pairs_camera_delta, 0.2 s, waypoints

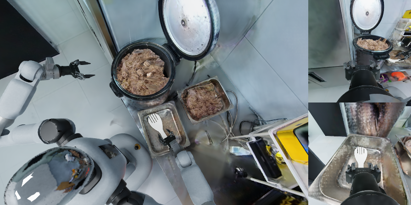R 58 203 1162, -36 -38 85, 85 -50 14, 60. L -371 -200 1007, 76 -18 62, 42 87 -26, 84. Camera 1219, 0 -27 -96

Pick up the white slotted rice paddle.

R: position x=-2 y=+4 z=+7 rotation rx=-0.1 ry=+0.1 rz=+0.2 grip=+1 | L: position x=+8 y=+3 z=-5 rotation rx=+0.2 ry=-0.5 rz=+0.3 grip=-3
